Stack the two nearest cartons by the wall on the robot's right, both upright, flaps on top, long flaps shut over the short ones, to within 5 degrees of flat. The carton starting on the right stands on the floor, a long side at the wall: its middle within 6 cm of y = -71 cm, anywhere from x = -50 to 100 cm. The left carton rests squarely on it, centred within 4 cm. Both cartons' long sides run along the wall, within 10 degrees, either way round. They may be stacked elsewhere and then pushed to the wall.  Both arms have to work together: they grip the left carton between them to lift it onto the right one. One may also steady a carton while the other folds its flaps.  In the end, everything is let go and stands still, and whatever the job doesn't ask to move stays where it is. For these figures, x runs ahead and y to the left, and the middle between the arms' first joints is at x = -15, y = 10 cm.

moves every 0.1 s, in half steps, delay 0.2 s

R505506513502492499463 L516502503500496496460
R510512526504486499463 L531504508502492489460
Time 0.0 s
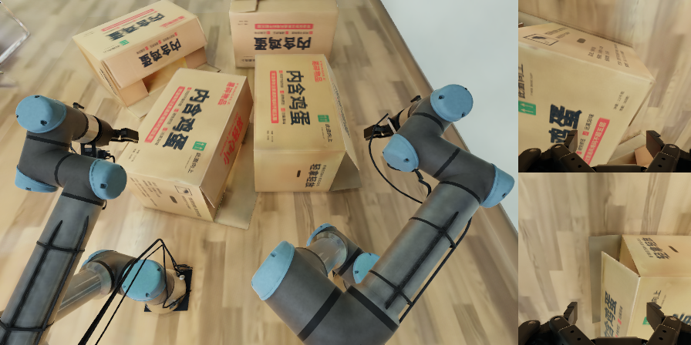C556 R592663395497588547400497499088 L387658394501586551400503497088

R519524557509470495463 L565508514504482477460
R531536582514456493490 L596510522506474466490
R542550619521436488474 L637514530508464452460
R552562645528420483489 L670516537508456441460
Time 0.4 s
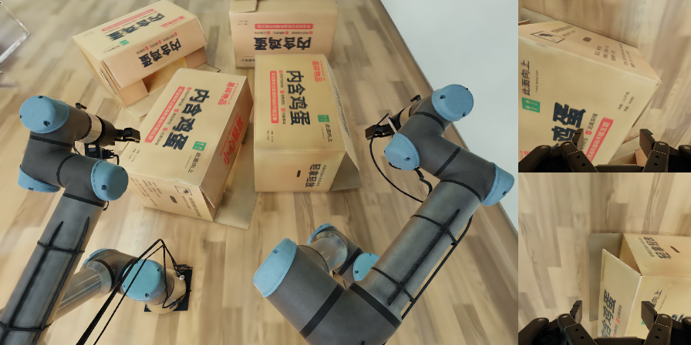C556 R594665400494587549400499491062 L392659395503586552401509492060

R561574667533406479500 L695518540508450431460
R564582681537398478500 L710518543508444424460
R566590687540396476500 L720520541508442420463
R566594689543394473500 L724520540508440418477
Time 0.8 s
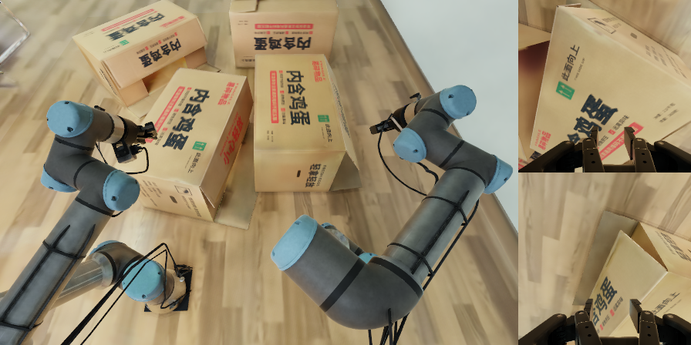C556 R600672417482582554409508458051 L412661400514581556409533475023

R563600690545396472500 L728522539507440416490
R560604689547398472500 L729522536505440417493
R557610688548402474500 L730522533505440417500
R555614687548406474500 L731522529504438415500
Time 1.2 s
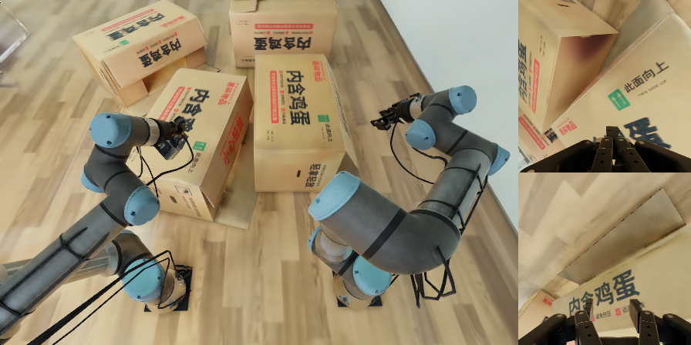C556 R608684440466575557437527427051 L439663405525572564434562456000

R550618686550408473500 L729522525506438414500
R549620687549410471500 L725520520506438414500
R546622686551412470500 L706518515508444420500
R544624686553412470500 L688516511509448426500
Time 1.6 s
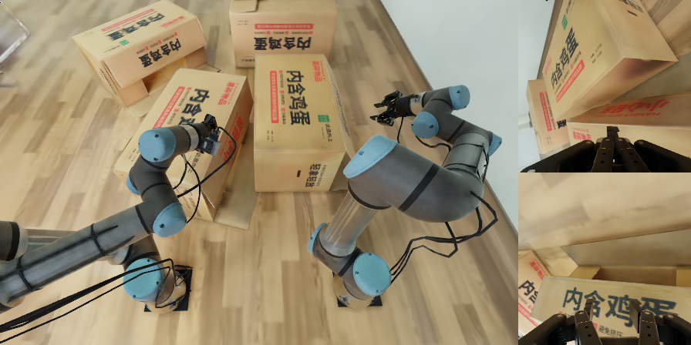C556 R615697462452569554473548416051 L466665410530561573473579446000

R543626684556412468500 L650514506507458440500
R543626684560410467500 L619512505505466451500
R540628681566408465500 L580510502503478467500
R538632680571408463500 L549504501501486480500
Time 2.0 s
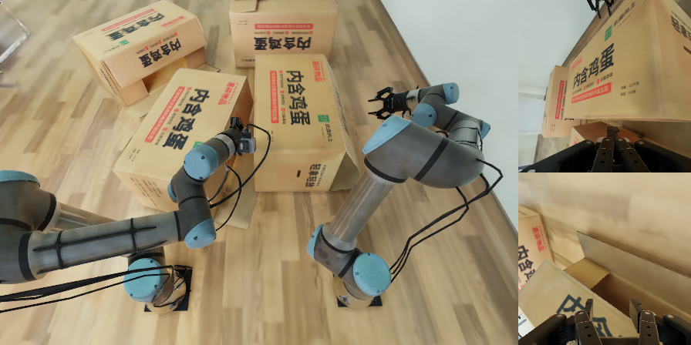C556 R621712485441564549511566426051 L488668411530549582508584446000

R528638673576408463500 L528502500500494489500
R519644666580410462500 L515500499500496496500
R501642640571422467500 L508500499
R488636618562434472500 L504500500
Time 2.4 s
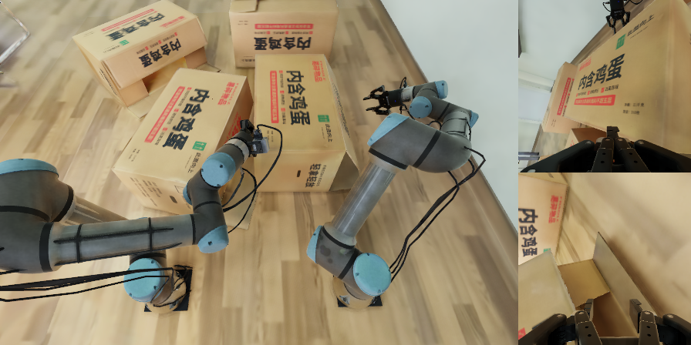C556 R626727506433560543545579460051 L493668411529547583518583447000

R478616585544454481500
R473594559530470489500
R477564536517482494500
R484540521509490496500
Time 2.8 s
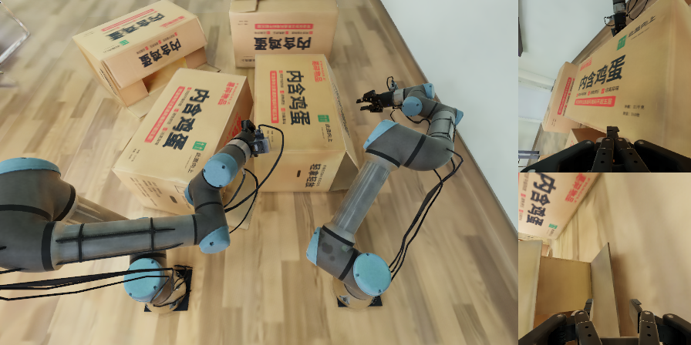C556 R625743520429558539560579493051 L494668411529546584518583448000

R490522512506496498500
R494512507
R497506503
R496504501
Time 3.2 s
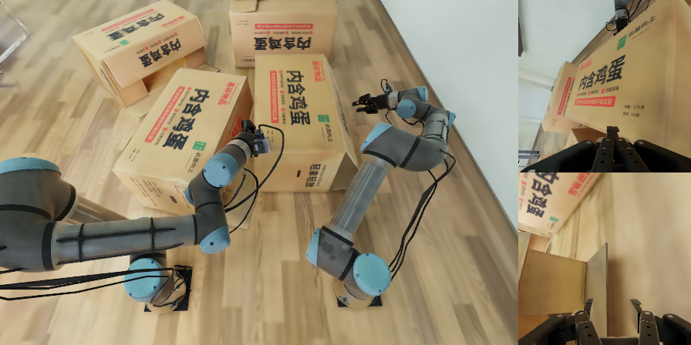C556 R623747522428557539562579498051 L494668411529546584518583448000

R497504499
hold
hold
hold
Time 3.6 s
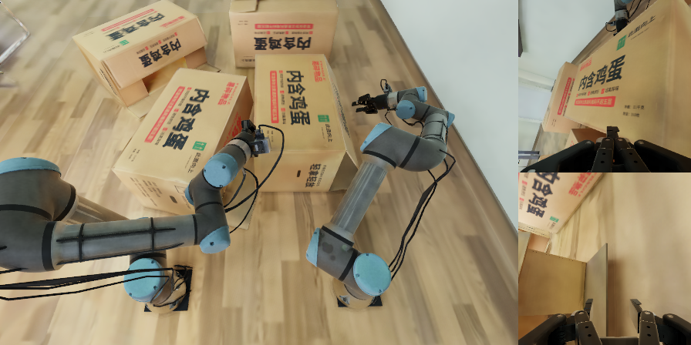C556 R622748522428557539562579499051 L494668411529546584518583448000

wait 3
R491508505
R482520509
R468530516
R455542521
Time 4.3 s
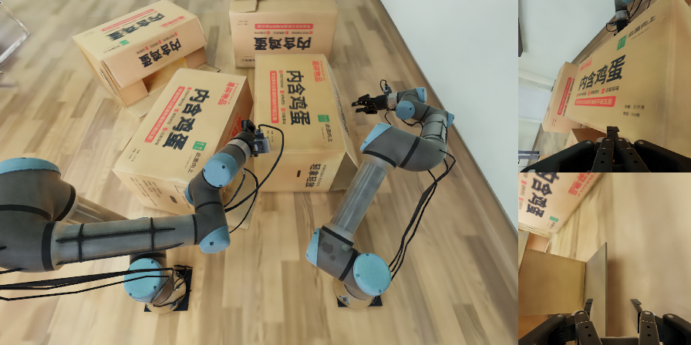C556 R622748522428557539562579498051 L494668411529546584518583448000

R445538523
R436532524
R432522523
R430514524
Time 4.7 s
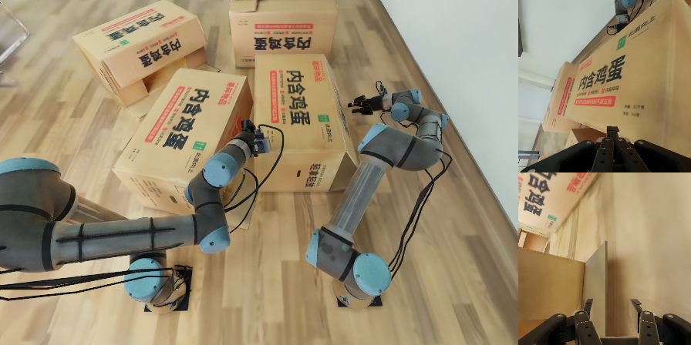C556 R617752525428557539562579499051 L494668411529546584518583448000

R431506522
R433500521
R442488515
R451476512
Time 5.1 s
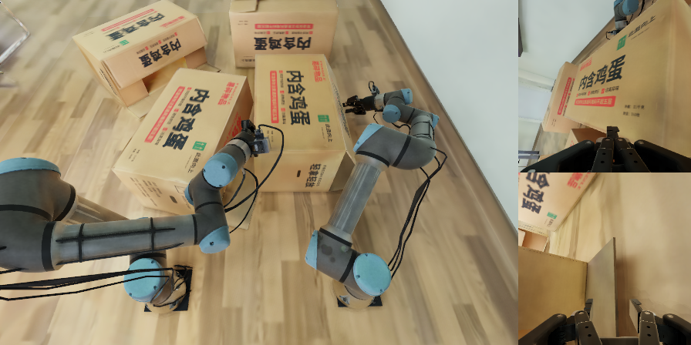C556 R608753528428557539562579498051 L494668411529546584518583448000

R462464508500500500460
R472452504500500500460
R477450502500500500460
R481450501
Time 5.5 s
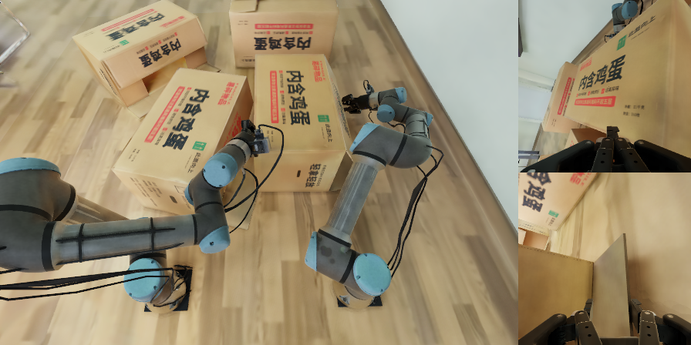C556 R603751529428557539562579498051 L494668411529546584518583448000

R487460500500500500461
R492472501502500499476
R496482500502500499490
R498488501502500499490
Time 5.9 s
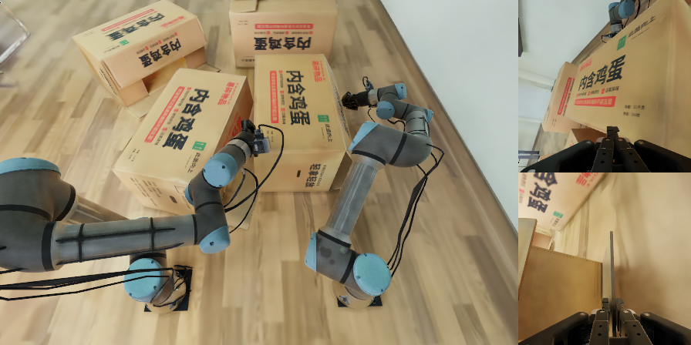C556 R601746529428557539562579498011 L494668411529546584518583448000

R498490501502500499495
R499492503500500500495
R501492502500500500495
R501494502
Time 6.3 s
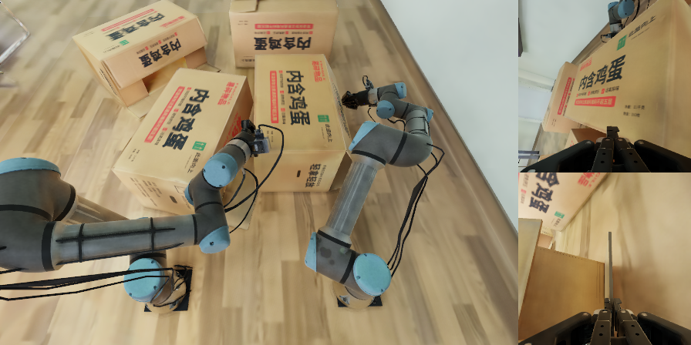C556 R600746529428557539562579498005 L494668411529546584518583448000

R501496502
hold
hold
hold
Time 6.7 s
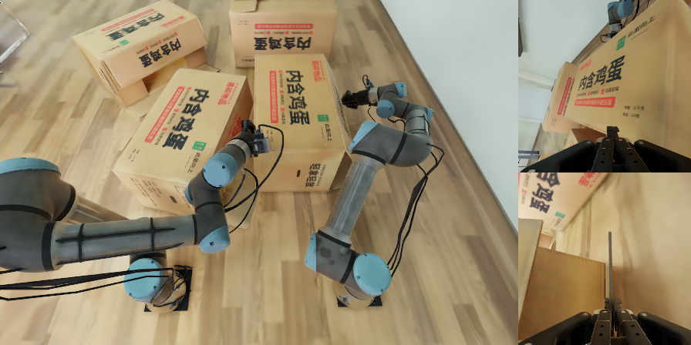C556 R600745529428557539562579498005 L494668411529546584518583448000

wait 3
R508502493
R516502485500504500495
R529502474500508500495
R542502463500512500495
R556500449500518500495
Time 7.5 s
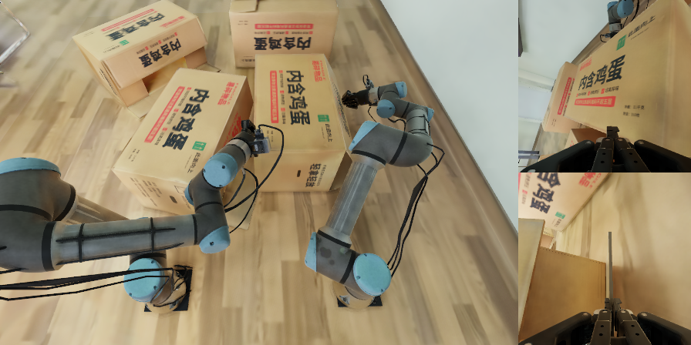C556 R601745528428557539562579498005 L494668411529546584518583448000

R567500439500522500495
R578500424500526500495
R585500413500530500495
R589500402500532500495
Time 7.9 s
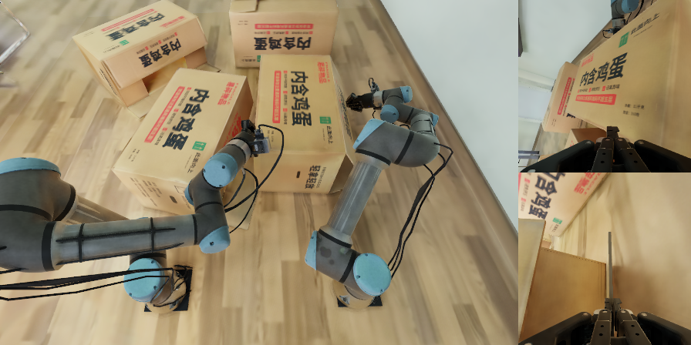C556 R608745522431557545561579493005 L494668411529546584518583448000

R589500396500534500495
R587502390500534500495
R583502386500534500495
R580502383500534500495
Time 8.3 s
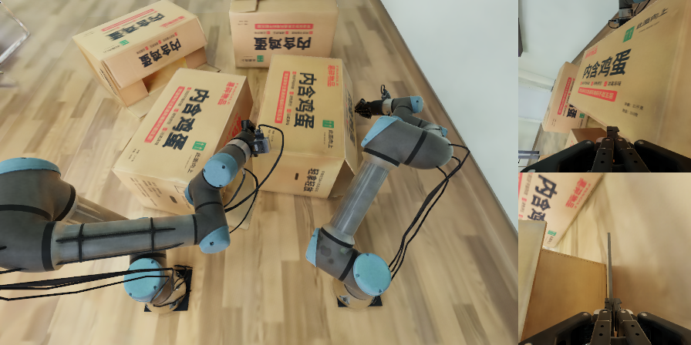C556 R619745511438557554560579485005 L494668411529546584518583448000

R577502379500534500495
R571502377500534500495
R566502375500534500495
R561502372500534500495
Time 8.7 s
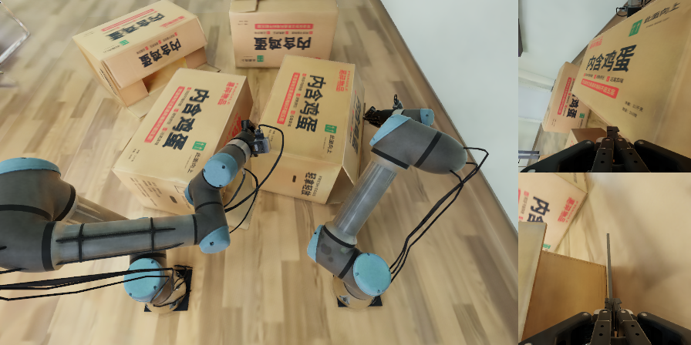C556 R628745497446557562557579477005 L494668411529546584518583448000

R558502369500534500495
R553502369500534500495
R548502367498534501495
R543502364498534501495
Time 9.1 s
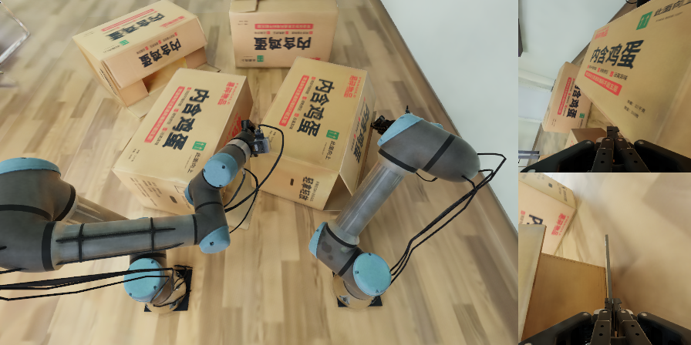C556 R636745482455557569553579470005 L494668411529546584518583448000

R541502363498534501495
R536502363498534501495
R531504360500534500495
R525504360500534500495
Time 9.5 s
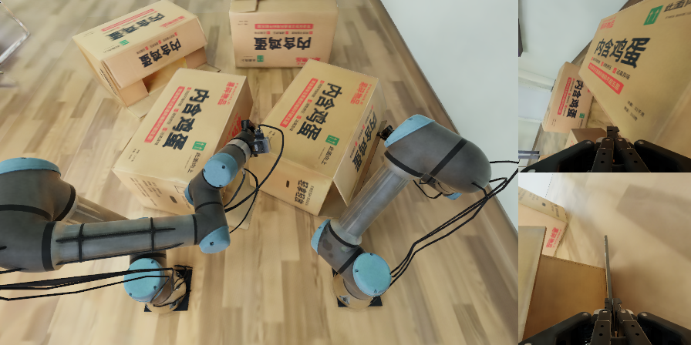C556 R641744466465557575548579462006 L494668411529546584518583448000

R520504360500534500495
R513504358498534501495
R511504357498534501495
R504502357498534501495
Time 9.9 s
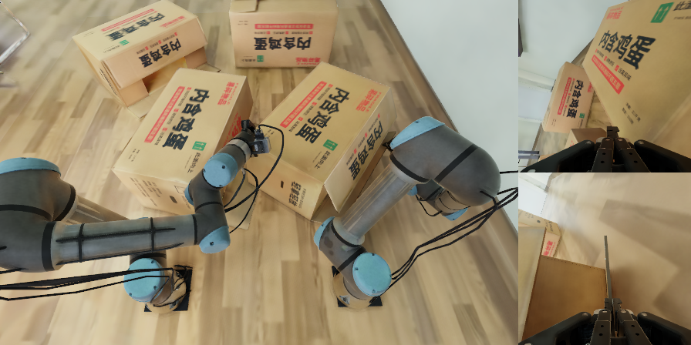C556 R644744450476557579543579456006 L494668411529546584518583448000

R501502359498536501495
R494504359498536501495
R490504360498534501495
R487504368500532500495
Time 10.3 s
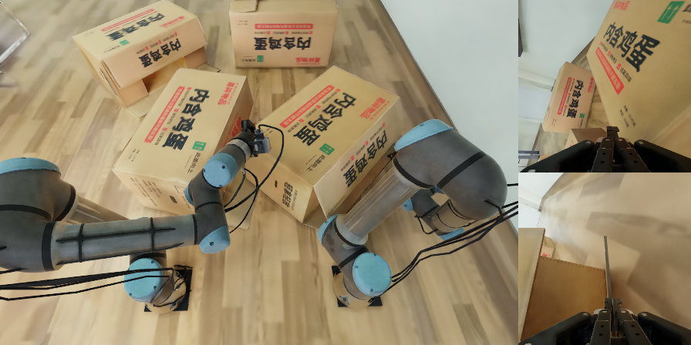C556 R645744433487557581536579450006 L494668411529546584518583448000

R484504378500530500495
R483504393500526500495
R482502406500524500495
R483502425498518501495
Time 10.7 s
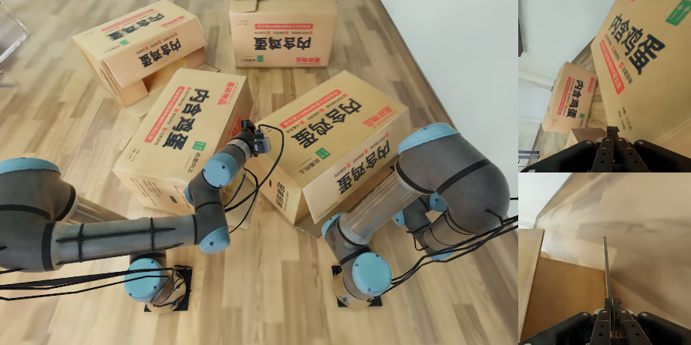C556 R643744417498557582529579446006 L494668411529546584518583448000

R486502441498516501494
R489502459498510501494
R493504475498506501494
R496504484
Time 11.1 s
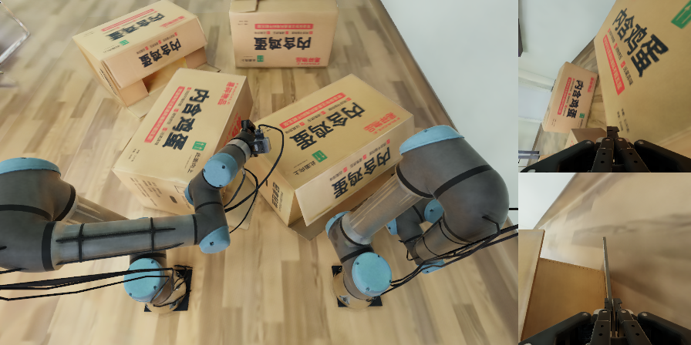C556 R642744409504557582525579444006 L494668411529546584518583448000

R497504493
R498504494
R499504496
R499504496
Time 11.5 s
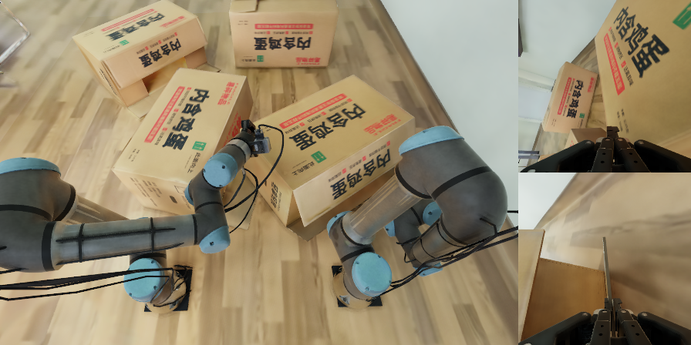C556 R641744408505557582525579444006 L494668411529546584518583448000

R499504498
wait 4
R498500501500500500519 L489506489
R498500501500500500519 L481514477497502499500
R512492498500500500519 L461534453496504500500
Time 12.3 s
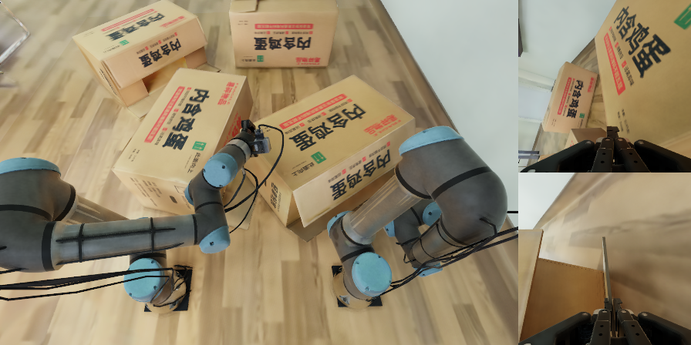C556 R641745407505557582524579443006 L494668411529546584518583448000

R526484497500500500519 L445552433493504498500
R555468492502500499512 L434582414491504499500
R577454488 L429608401491504499500
R598448493 L432634399492504501500
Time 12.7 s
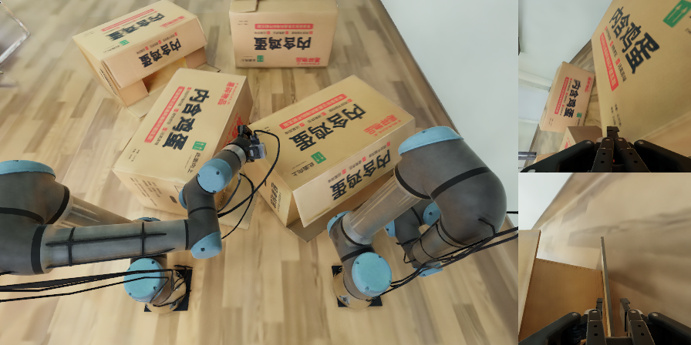C556 R643744406505558581523578442025 L489673405531548582518582446000

R610444497 L438652402492506501500
R629428514498496501475 L452668411490504502500
R645414527495492504475 L464678420488504502500
R642392554487484511475 L495680436484500504500
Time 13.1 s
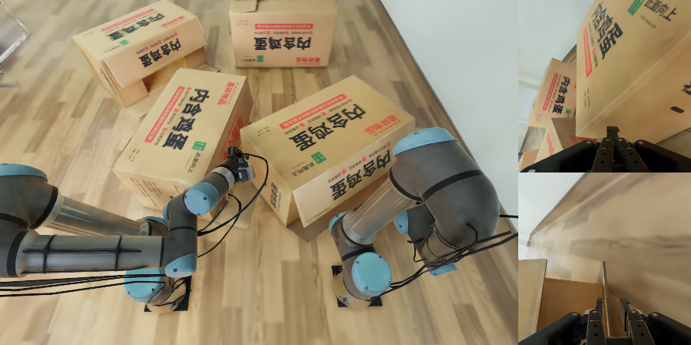C556 R654739405505558581523579443025 L482689393532551580516580442000

R635372575481476518490 L524678450481494505500
R594386621474464529486 L552654472479492506500
R556402656470454535500 L569632489479488506500
R507440685468448540500 L570598504482490504500
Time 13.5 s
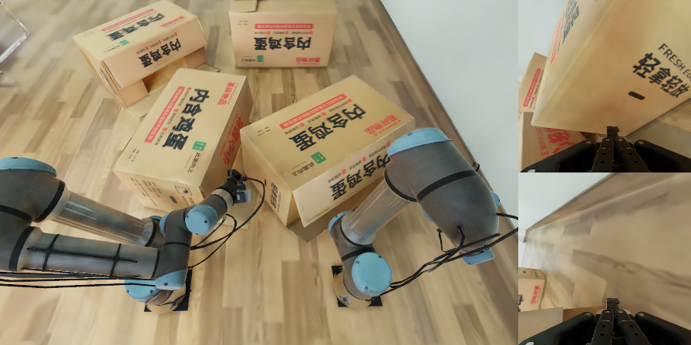C556 R671727412496563578523576440000 L482710385531557576516576437000

R469470702467444542500 L565568514486492503500
R435492708465444543500 L546542515492494501500
R411504708466444540500 L529524510494496500500
R395506706465444539500 L515512507
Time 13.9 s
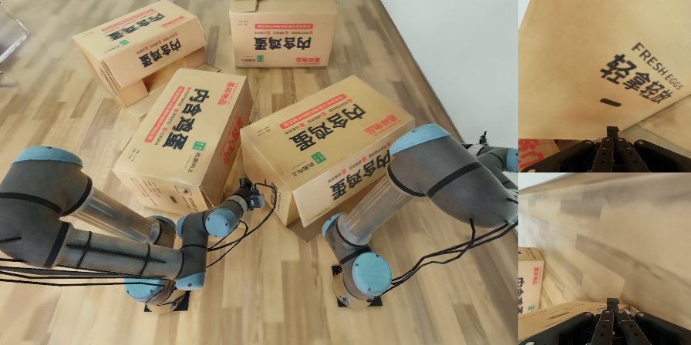C556 R673721434469570565523572434000 L490721386527563573517572432000

R383506702465444539500 L508506504
R379506690467446538500 L503502503
R377506679467448538500
R380508652471454537500
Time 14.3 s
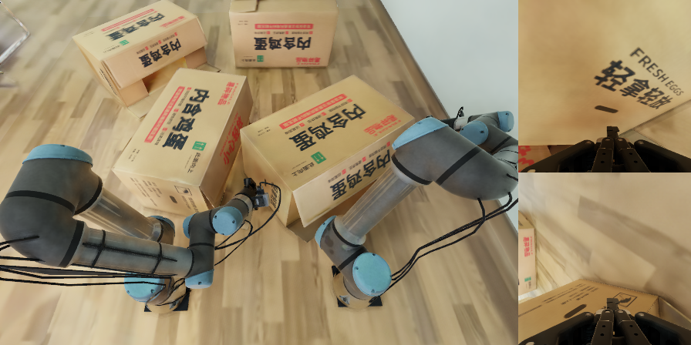C556 R661722458444570544528566430000 L492723386526564572517571431000

R381508628474458533500
R393508589480468527500
R407508558486476520500
R434506533492486512500
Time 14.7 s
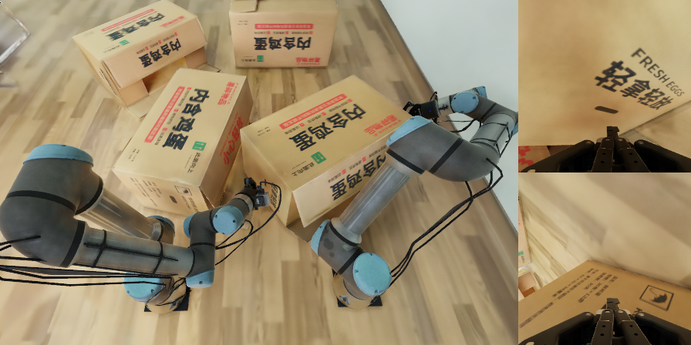C556 R647723475427565523532561428000 L492723387526564572517570431000

R456504519496492506500
R476502511
R488500509
R494500507
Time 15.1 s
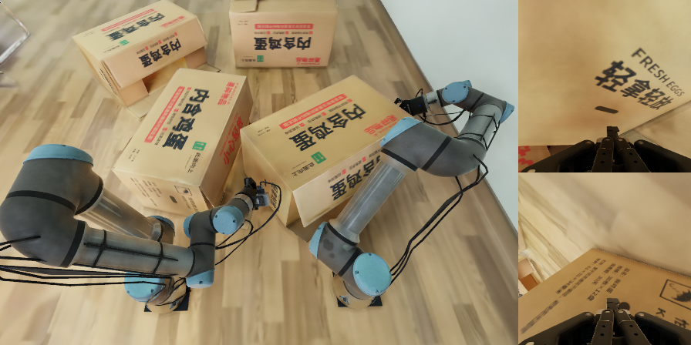C556 R639724478423562516533560427000 L492723387526564572517570431000

R496498506
R498498505
R500498504
hold
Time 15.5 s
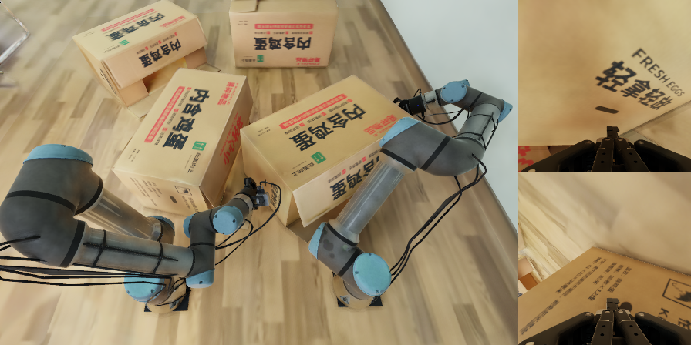C556 R638723479423562516533560427000 L492723387526564572517570431000

hold
hold
hold
hold
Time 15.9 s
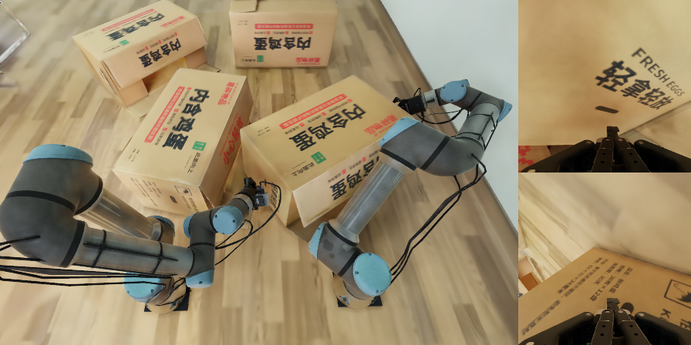C556 R638723479423562516533560427000 L492723387526564572517570431000

R489502493498502505500 L517500504502496499500
R476500488497502510500 L531500510502492499500
R468502482495504510500 L544498515502490499500
R463498480496504512500 L550498520502490499500
R465494481496502508500 L546498519500492500500
R470496483 L537500520
R476496488 L527500515
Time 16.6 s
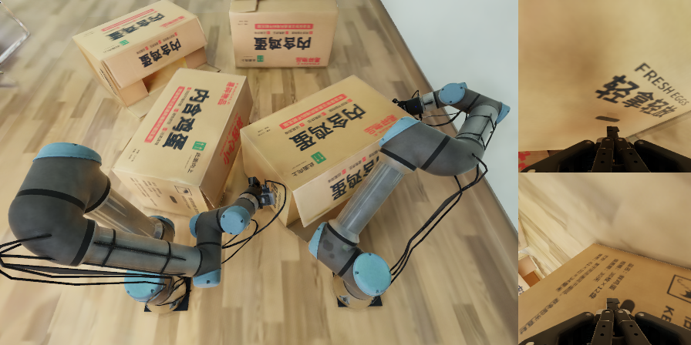C556 R635724478421558516529561426000 L497723388524563574520571432000

R481496490 L517500511
R486496492 L511500507
R491496493 L506500504
R492496495 L503500503
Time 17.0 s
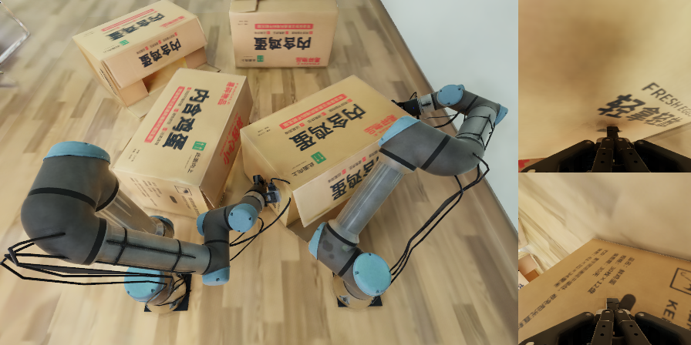C556 R632724476420558516528560425000 L500723390522564574521571433000

R494496496
R494496496
R494494496
R492494496
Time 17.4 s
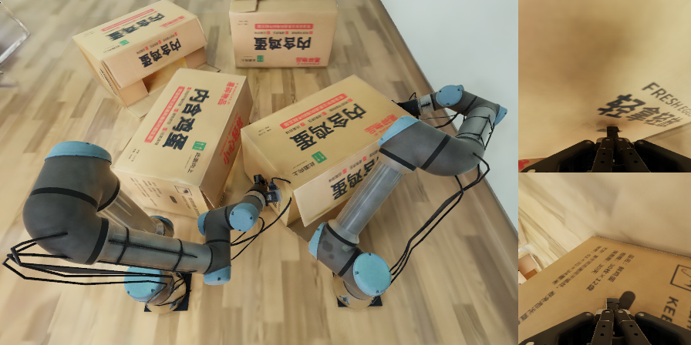C556 R632724476420558516528560425000 L500723390522564574521571433000

R492494496
R492496495
R492496495
R492496495
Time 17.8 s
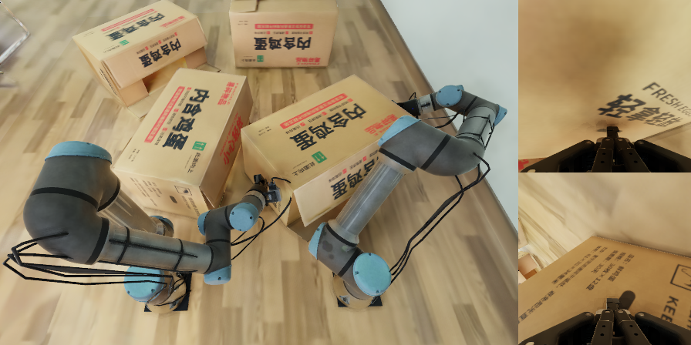C556 R632724476420558516528561426000 L500723390522564574521571433000

R492496495
R492496495
R492496495
R492496495
